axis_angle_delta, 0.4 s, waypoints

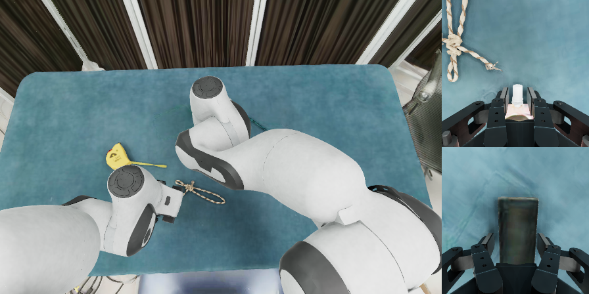R 611 80 20, -2 0 -100, -77 -64 1, 57. L 400 227 22, 1 0 -100, -98 21 -1, 26. Camera 267 44 878, 36 0 -93, 2 -100 0

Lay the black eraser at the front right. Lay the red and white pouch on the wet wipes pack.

right position: -0.2 -0.2 0.0; rotation: -0.07 -0.43 -0.90 0.9; gripper: 0.8
left position: 0.1 -0.1 -0.2; rotation: -0.43 -0.10 0.90 0.5; gripper: 0.0
